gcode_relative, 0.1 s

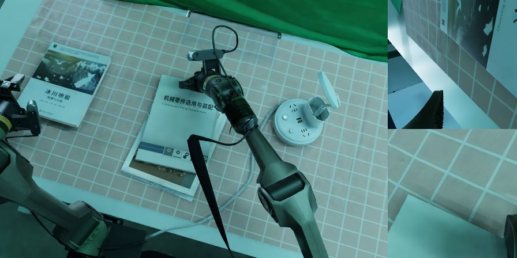R 479 161 47, 45 45 -77, 48 -85 -22, 0. L 280 602 71, 83 19 -52, -53 -2 -85, 95. Camera 23 31 1032, 29 9 -95, 30 -96 0

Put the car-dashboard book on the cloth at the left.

T1 G91 G1 X0.2 Y-0.7 Z-0.5 A-0.1 B0.1 C0.0 S0.0
T2 G91 G1 X-5.7 Y-0.1 Z-0.6 A-0.1 B1.5 C-0.2 S95.9
